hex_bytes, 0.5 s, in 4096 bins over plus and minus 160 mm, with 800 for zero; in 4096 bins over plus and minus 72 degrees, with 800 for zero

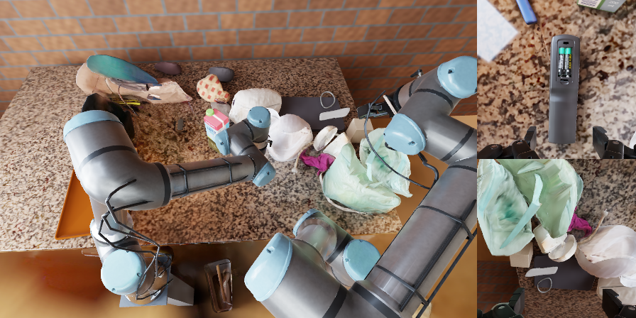R 409 583 528, 0 87 49, -100 2 -4, 88. L 61 919 552, 0 100 0, 49 0 87, 68. Camera 1010, -1 84 54, 100 1 0

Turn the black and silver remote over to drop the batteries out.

8008008008008008000007FF8037F28008008002C0
